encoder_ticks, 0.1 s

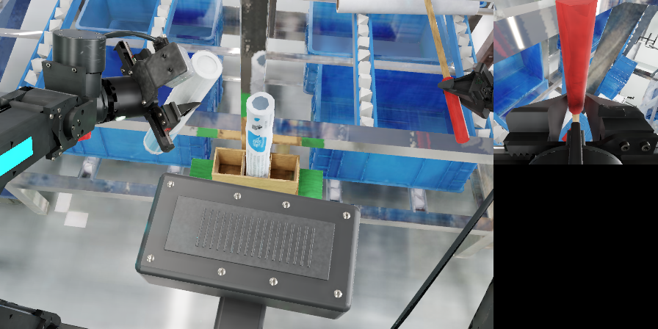R joints -18 162 138 -57 -55 -6, 561 -288 10, 34 75 -56, -4 61 79, 20. L joints -2 88 49 -3 33 43, 390 142 138, 59 -58 -56, 78 58 21, 43. Camera 6 -24 767, 41 8 -91, 19 -98 0
1846,3893,3622,1397,1426,1976,20,2025,3055,2601,2008,2420,2539,43

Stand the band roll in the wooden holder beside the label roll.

1846,3893,3622,1397,1426,1976,0,2016,3064,2557,2171,2502,2406,0
